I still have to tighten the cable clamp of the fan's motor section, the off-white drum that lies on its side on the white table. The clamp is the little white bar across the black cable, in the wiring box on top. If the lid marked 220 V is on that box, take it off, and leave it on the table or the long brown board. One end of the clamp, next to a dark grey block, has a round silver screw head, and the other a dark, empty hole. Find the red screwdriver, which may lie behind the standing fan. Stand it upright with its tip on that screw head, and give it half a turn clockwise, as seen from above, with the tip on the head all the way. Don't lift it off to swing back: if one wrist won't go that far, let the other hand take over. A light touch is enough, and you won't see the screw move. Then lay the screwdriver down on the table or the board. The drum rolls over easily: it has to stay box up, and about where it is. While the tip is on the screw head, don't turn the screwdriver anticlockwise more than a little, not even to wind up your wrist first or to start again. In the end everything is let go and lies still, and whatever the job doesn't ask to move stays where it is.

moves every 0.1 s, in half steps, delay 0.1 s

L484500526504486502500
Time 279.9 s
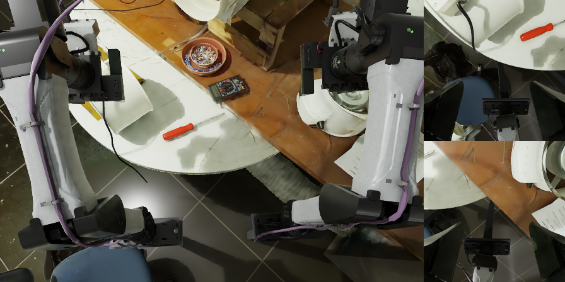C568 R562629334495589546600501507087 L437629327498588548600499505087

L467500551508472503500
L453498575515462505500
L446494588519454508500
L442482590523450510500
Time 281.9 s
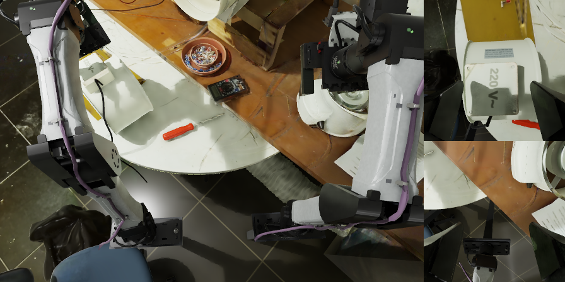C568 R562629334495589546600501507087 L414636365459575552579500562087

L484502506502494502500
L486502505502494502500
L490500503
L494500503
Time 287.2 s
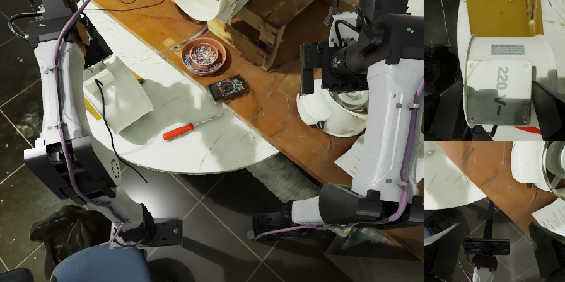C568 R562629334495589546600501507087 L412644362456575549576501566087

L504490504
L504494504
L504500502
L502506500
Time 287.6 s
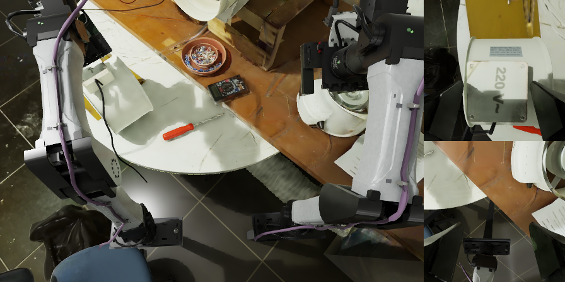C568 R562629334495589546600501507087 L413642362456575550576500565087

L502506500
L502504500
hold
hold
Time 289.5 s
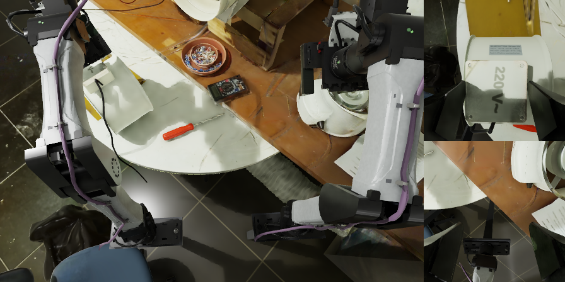C568 R562629334495589546600501507087 L413642362457575550576501565079

L498492500
L498492502
L498492502
L498492502
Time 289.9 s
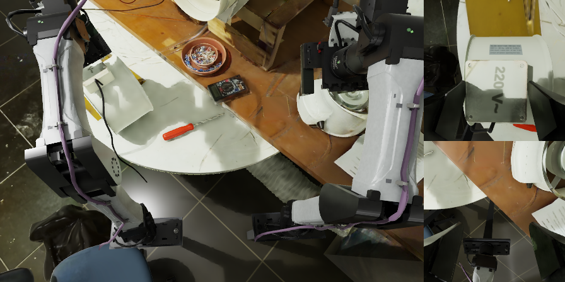C568 R562629334495589546600501507087 L413642362457575550576501565079

L500494500
hold
hold
hold
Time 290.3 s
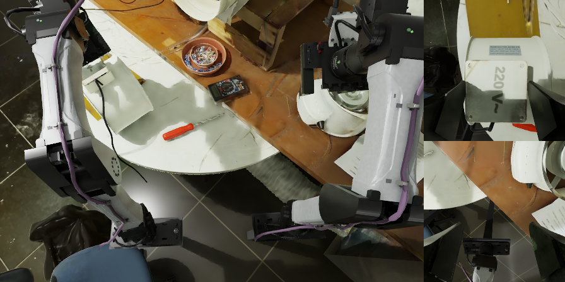C568 R562629334495589546600501507087 L413641362457575550576500565079

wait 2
L500468500
L502438502
L527428507502502502500
L553446505500504502500
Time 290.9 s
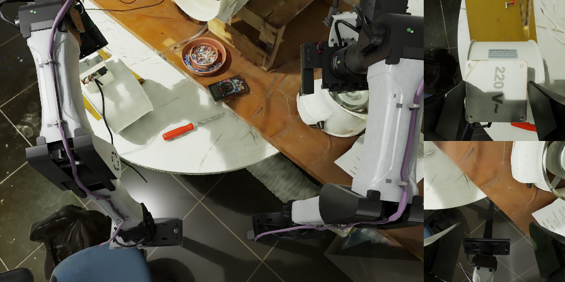C568 R562629334495589546600501507087 L413632365456572553576498565079

L591482505496504502500
L608502514496504504500
L617512521499502506500
L617508529503500508500
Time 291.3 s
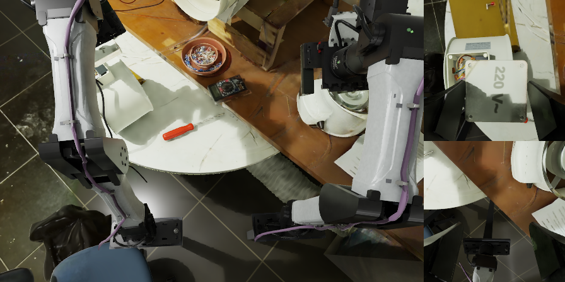C568 R562629334495589546600501507087 L432629368460572556581499559079

L612506533507498509500
L610506533509496509500
L593524527507494509500
L579538524507494509500
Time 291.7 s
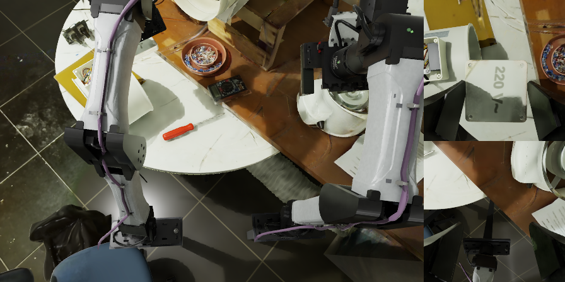C568 R562629334495589546600501507087 L454631374461569561584500554079

L550570517507492507500
L532598519507490507500
L516614517510492503500
L510592519520492500500
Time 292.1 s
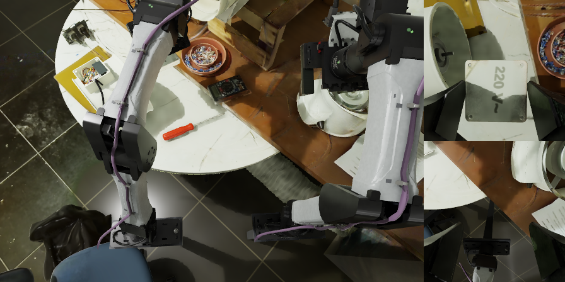C568 R562629334495589546600501507087 L462652375457573554584509554079

L510576521530494497500
L513570527532494497500
L513572527530496497500
L513574527528496497500
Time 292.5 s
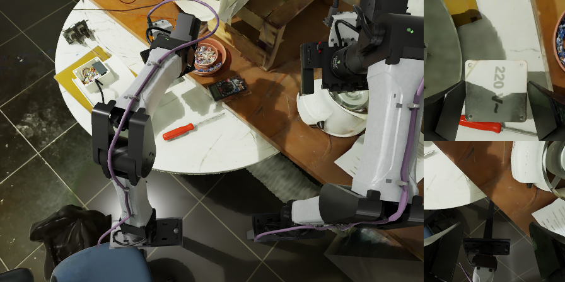C568 R562629334495589546600501507087 L463673374457572555583508555079

L509570525526496497500
L506568523522494498500
L504562522518496500500
L502564516514496501500
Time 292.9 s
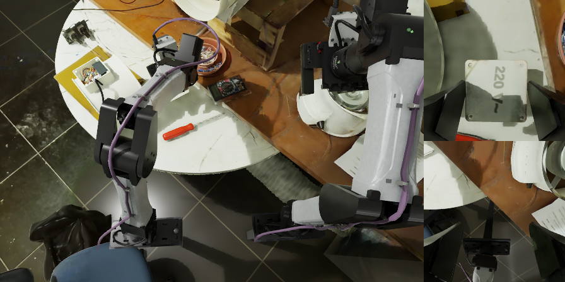C568 R562629334495589546600501507087 L465684376458569560583503555079

L499562508508496503500
L496556504508496503500
L496546504508496503500
L496542500506496503500
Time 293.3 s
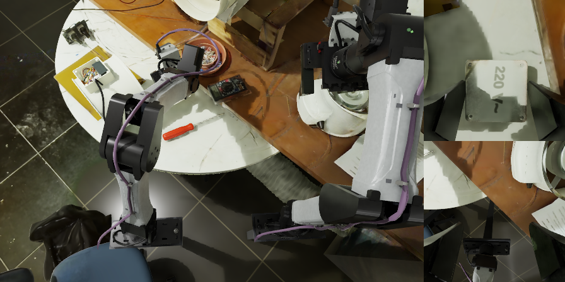C568 R562629334495589546600501507087 L465693377458568561583501556079

L496538500504496504500
L494538499504496504500
L493530495
L493524493
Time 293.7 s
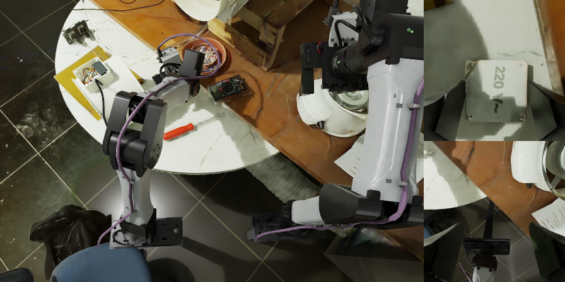C568 R562629334495589546600501507087 L466697378458567561583501556079

L493516493
L493514493
L491514491
L491516489
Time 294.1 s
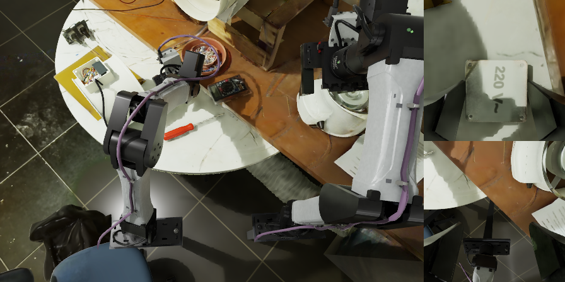C568 R562629334495589546600501507087 L466697378458566562583500556079

L493512491
L495506494
hold
hold
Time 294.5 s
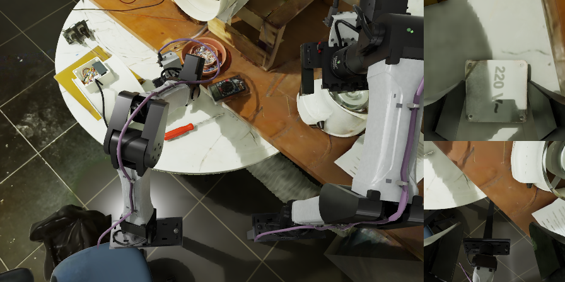C568 R562629334495589546600501507087 L465698377456565562582501557079

hold
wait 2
L500506500
L500512500
L500518500
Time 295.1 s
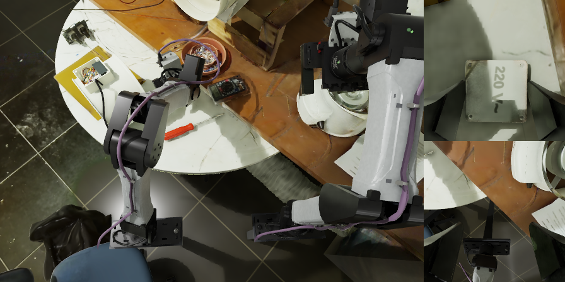C568 R562629334495589546600501507087 L465698377456565562582501557079

L500524498
L500522496
L500500500500500500500
hold
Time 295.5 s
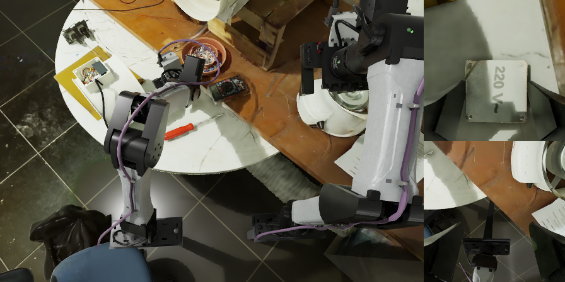C568 R562629334495589546600501507087 L465698378456564563582500558079

hold
hold
L500500500500500500514
L500502500500500500509
L500502500500500500507
